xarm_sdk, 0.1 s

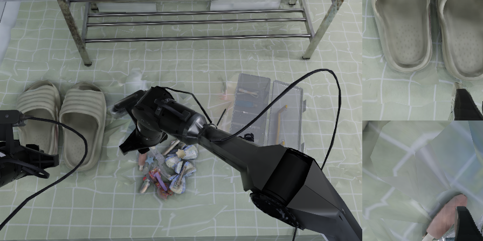R 312 127 36, 8 12 -99, 57 -82 -5, 23. L 237 336 168, 50 0 -86, 2 -100 1, 20. Camera 9 49 761, 45 0 -89, -1 -100 0
right.set_servo_cartesian([311.8, 126.9, 36.2, -177.2, -7.7, 34.4])
right.set_gripper_position(193)
left.set_servo_cartesian([237.1, 335.6, 167.7, 179.5, -30.3, 1.2])
left.set_gripper_position(169)

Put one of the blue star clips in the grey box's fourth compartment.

right.set_servo_cartesian([315.0, 123.0, 28.0, -177.5, -6.5, 33.9])
right.set_gripper_position(204)
left.set_servo_cartesian([237.1, 335.6, 167.8, 179.6, -30.3, 1.1])
left.set_gripper_position(164)
